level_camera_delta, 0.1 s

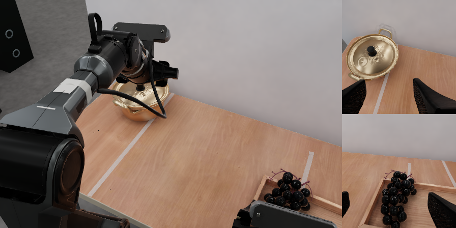R 199 517 312, 33 35 87, 94 -1 -35, 100. L -52 430 617, 17 72 68, 98 -4 -20, 61. Camera 651, 0 66 75, 100 0 0

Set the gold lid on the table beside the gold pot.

L492512542490496504499
